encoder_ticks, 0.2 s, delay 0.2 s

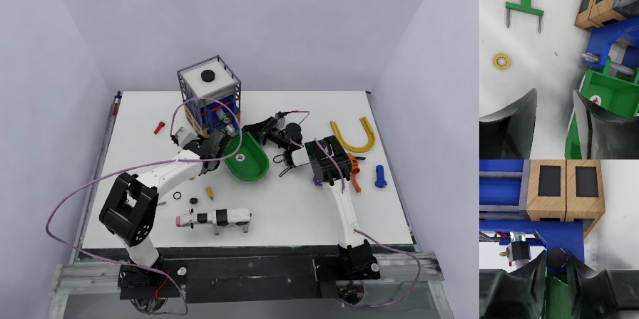R joints 17 152 85 67 -37 90, 530 -11 60, 59 81 1, 1 0 -100, 22. L joints -36 97 67 -34 -37 -81, 367 145 108, 64 29 -71, 69 -63 37, 42. Camera -169 60 981, 52 -3 -86, -3 -100 2
2241,3773,3013,2805,1627,3077,22,1643,3155,2816,1666,1630,1127,42

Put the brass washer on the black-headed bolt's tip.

2238,3774,3014,2805,1627,3078,0,1782,3240,2949,1453,1867,1235,45
